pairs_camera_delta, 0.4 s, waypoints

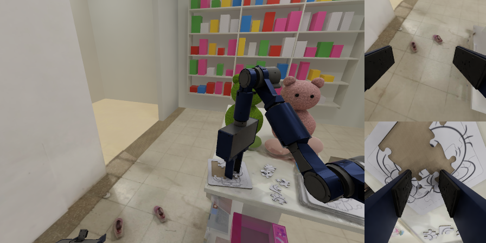R 167 165 577, -1 91 41, 73 -27 63, 36. L -380 495 738, 0 30 95, 100 0 -1, 86. Base. Camera 404, 0 -91 -41

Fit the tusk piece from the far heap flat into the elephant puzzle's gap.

R: position x=+0 y=+1 z=+0 rotation rx=-0.1 ry=+0.0 rz=+0.0 grip=+10 | L: position x=+0 y=+0 z=+0 rotation rx=+0.0 ry=+0.0 rz=+0.1 | base forward=+0 left=+0 turn_left=+0.0
